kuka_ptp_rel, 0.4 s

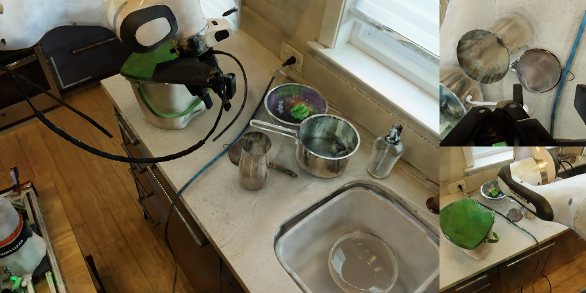R joints -5 -6 -2 -112 -11 122 -36, 587 -107 256, 22 -20 -96, -52 81 -28, 46. Camera 236 -734 907, 33 58 -74, 87 -50 -1

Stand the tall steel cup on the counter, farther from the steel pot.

PTP_REL {A1 -1.28, A2 4.63, A3 -1.16, A4 4.93, A5 2.40, A6 -2.43, A7 -2.80}
GRIP(40.0)
